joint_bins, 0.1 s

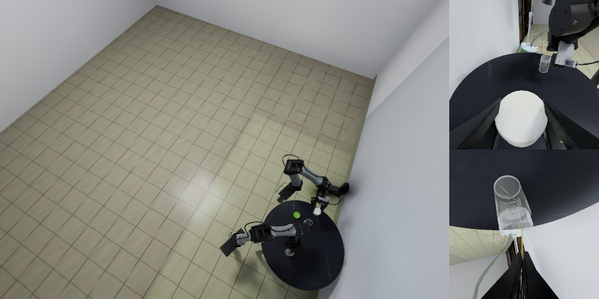R joints 58 113 89 -67 42 -66, 292 -60 512, 56 -37 -74, 75 61 25, 4. L joints 27 61 36 -47 73 71, 230 246 576, 51 -81 -29, -85 -53 0, 48. Camera 40 -434 2056, -36 30 -88, 65 76 0

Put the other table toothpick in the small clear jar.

128 126 134 121 128 128 36 117 138 131 136 127 125 96
